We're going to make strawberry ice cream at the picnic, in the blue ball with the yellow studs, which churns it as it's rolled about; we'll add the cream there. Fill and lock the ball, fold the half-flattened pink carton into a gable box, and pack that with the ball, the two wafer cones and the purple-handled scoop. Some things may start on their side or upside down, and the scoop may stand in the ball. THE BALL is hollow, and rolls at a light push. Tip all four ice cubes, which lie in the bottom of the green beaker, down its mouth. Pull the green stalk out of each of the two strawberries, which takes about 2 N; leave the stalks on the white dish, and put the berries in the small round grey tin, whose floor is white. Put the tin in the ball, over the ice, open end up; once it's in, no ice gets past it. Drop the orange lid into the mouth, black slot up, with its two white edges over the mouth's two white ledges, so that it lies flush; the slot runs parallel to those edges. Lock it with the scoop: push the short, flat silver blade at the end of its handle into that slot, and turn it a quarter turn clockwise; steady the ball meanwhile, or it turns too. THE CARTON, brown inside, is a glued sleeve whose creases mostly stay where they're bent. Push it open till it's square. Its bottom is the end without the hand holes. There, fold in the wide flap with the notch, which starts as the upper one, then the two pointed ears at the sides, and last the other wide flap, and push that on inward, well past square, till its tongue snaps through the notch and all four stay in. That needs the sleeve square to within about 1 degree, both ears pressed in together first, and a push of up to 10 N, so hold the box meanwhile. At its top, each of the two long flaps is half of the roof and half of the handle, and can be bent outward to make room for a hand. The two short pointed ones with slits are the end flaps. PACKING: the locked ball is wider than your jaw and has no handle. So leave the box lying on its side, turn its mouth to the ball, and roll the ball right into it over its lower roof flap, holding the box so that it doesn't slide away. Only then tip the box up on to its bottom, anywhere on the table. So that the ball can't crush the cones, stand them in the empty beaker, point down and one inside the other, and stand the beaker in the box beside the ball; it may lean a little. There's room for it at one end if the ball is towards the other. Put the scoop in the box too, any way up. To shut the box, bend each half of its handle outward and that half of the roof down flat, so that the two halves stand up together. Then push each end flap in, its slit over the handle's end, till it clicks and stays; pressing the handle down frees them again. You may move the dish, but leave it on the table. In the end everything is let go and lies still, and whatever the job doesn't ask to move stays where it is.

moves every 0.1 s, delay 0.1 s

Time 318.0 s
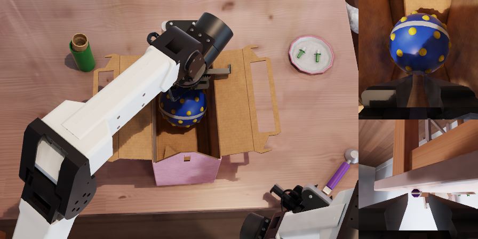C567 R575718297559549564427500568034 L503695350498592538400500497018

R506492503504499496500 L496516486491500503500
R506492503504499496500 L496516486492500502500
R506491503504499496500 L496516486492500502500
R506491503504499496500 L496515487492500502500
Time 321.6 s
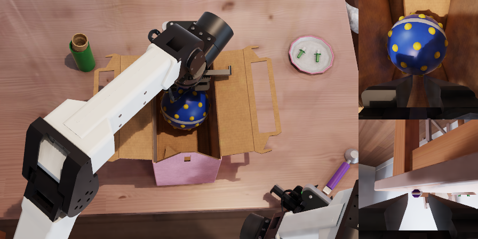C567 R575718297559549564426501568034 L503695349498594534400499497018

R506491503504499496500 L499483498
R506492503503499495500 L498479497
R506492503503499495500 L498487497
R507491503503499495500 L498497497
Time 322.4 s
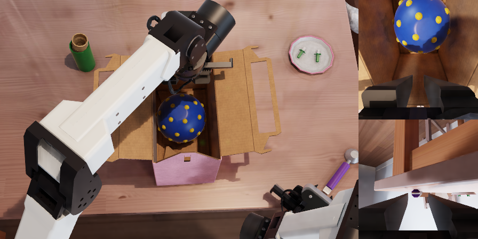C567 R575718297559549564427500568034 L503688348498594533400499497018

R506491503504499496500
R506491503503499496500
R507491503503499495500
R507492503503499495500
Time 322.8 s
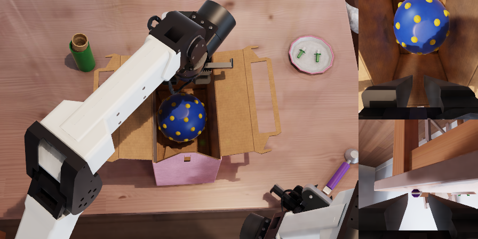C567 R575718297559549564427500568034 L503688348498594533400499497018

R507492502503499495500
R507492502503499495500
R506492502503499495500
R506492503503499495500
R507492503503499495500
R507492502504499495500
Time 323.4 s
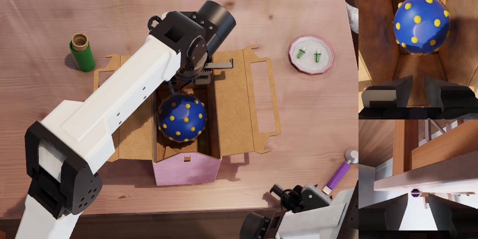C567 R575718297559549564426500568034 L503688348498595533400499497018

R507492502504499496500
R506492503504498496500
R506491503504499496500
R505491504504499496500
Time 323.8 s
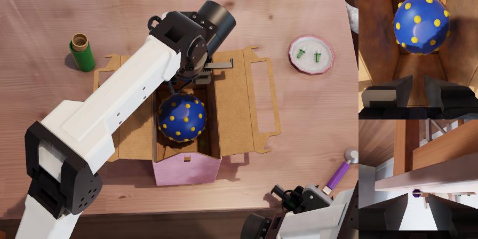C567 R575718297559549564426500568034 L503688348498595533400499497018

R506491503504499495500
R507491503503499495500
R506491503503499495500
R506491503503499495500
R507492502503499495500
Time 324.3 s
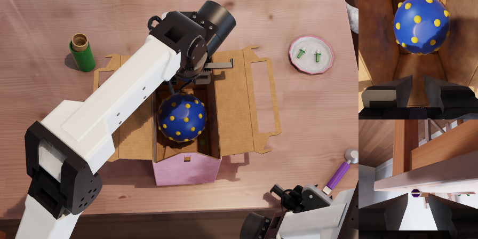C567 R575718297559549564427500568034 L503688348498595533400499497018

R507492502503499495500
R507492502503499495500
R507492502504499495500
R507492502503499495500
R507491503503499495500
R506491503503499495500
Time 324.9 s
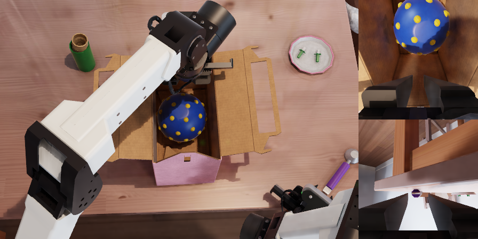C567 R575718297559549564427500568034 L503688348498594533400499497018

R506492503504499496500
R507492502504499495500
R507492502504499495500
R506491503504499496500
R506491503503498496500
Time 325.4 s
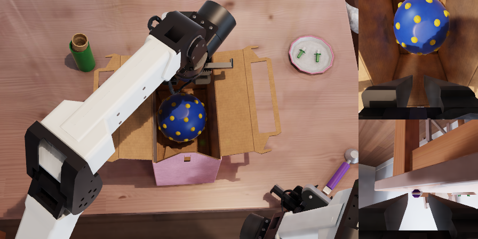C567 R575718297559549564427500568034 L503688348498594533400499497018

R506491503503498495500
R506492503504499495500
R506492503504499496500
R506491503504499496500
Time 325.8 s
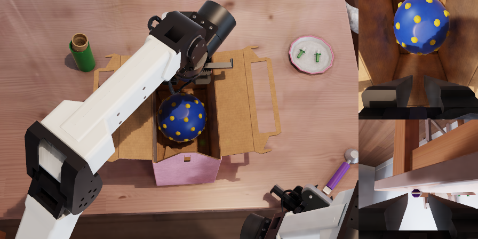C567 R575718297559549564426501568034 L503688348498594533400499497018

R506491503504499496500
R506492503504499496500
R506492503504499495500
R506492503504499495500
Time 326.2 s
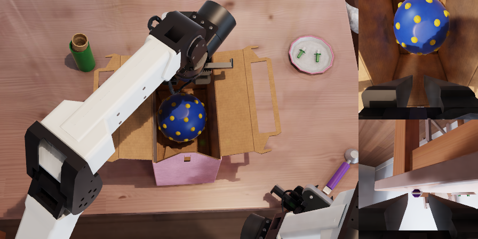C567 R575718297559549564426500568034 L503688348498594533400499497018

R506491503504499496500
R506491503504499496500
R506491503504499496500
R506491503503499495500
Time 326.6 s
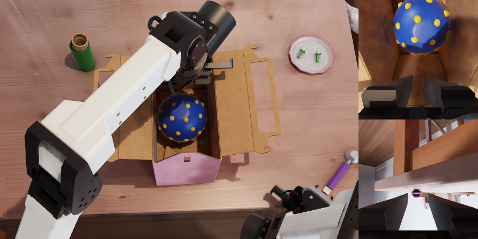C567 R575718297559549564426500568034 L503688348498594533400499497018

R506491503503499495500
R506492503503499495500
R507492503504499495500
R507492503504499495500
